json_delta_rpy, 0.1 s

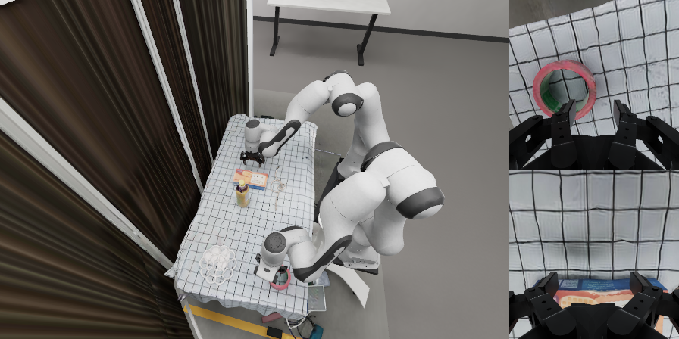R 583 -100 68, 1 1 -100, -100 -5 -1, 85. L 347 457 103, 0 0 -100, 99 -16 0, 46. Camera 346 715 1164, 16 -57 -80, -97 -26 0

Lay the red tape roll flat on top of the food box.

{"right": {"position": {"x": -0.1, "y": -0.7, "z": 10.2}}, "left": {"position": {"x": 0.5, "y": -0.4, "z": 0.4}}}
